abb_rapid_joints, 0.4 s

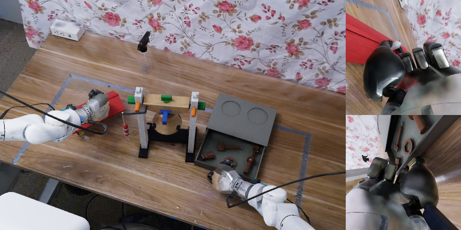R joints 28 -71 -133 -92 -88 -9 -36, 524 -255 24, 59 2 -81, -11 -99 -11, 38, tips -1 -148 240, 0 -198 242, 9 -149 145, 31 -152 138, 49 -153 126. L joints -8 73 97 -118 90 3 -32, 598 297 120, 53 66 -53, 77 -63 -1, 18, tips -31 157 224, -30 186 222, -17 159 128, 3 162 122, 21 171 111. Camera -113 -283 1311, 53 19 -83, 33 -94 0
T_ROB_R: MoveAbsJ [27.7,-71.4,-132.5,-92.4,-87.6,-9.0,-35.6], vmax, fine, tool0;
T_ROB_R: g_MoveTo 38.1;
T_ROB_R: Set_thumb [-0.5,-147.5,240.0];
T_ROB_R: Set_index [-0.4,-198.3,241.6];
T_ROB_R: Set_middle [9.2,-149.2,145.0];
T_ROB_R: Set_ring [30.7,-151.9,138.2];
T_ROB_R: Set_little [49.4,-153.0,126.3];
T_ROB_L: MoveAbsJ [-7.8,72.7,97.2,-117.7,90.3,2.8,-32.2], vmax, fine, tool0;
T_ROB_L: g_MoveTo 18.0;
T_ROB_L: Set_thumb [-31.3,156.9,223.8];
T_ROB_L: Set_index [-30.3,185.7,221.7];
T_ROB_L: Set_middle [-17.0,158.7,128.0];
T_ROB_L: Set_ring [3.2,162.1,122.1];
T_ROB_L: Set_little [20.7,170.6,110.8];

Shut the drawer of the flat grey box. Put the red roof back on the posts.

T_ROB_R: MoveAbsJ [26.5,-66.4,-130.6,-85.7,-84.3,-7.9,-38.1], vmax, fine, tool0;
T_ROB_R: g_MoveTo 30.8;
T_ROB_R: Set_index [-0.3,-198.1,241.5];
T_ROB_R: Set_middle [9.1,-149.3,144.8];
T_ROB_L: MoveAbsJ [-19.1,77.3,90.6,-125.0,79.7,-8.0,-30.8], vmax, fine, tool0;
T_ROB_L: g_MoveTo 9.1;
T_ROB_L: Set_index [-30.2,185.7,221.7];
T_ROB_L: Set_little [20.6,170.8,110.7];
